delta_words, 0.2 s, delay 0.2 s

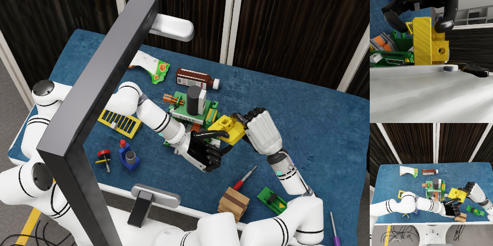R 141 1184 680, -78 41 47, -30 -91 30, 37, tips -14 73 141, -26 127 140, -27 81 80, -45 84 77, -63 89 72. L 121 1183 621, 94 -22 26, 30 91 -29, 29, tips 10 78 140, 25 125 139, 30 85 81, 49 88 78, 67 93 74. Camera 1502, 0 87 50, 100 0 0

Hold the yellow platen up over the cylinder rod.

R right 0 tipaway 0 close 21t500500500i500500500m500500500l500500500 L right 7 up 2 away 1 tipaway 0 close 29t500504498i500493497r500500500
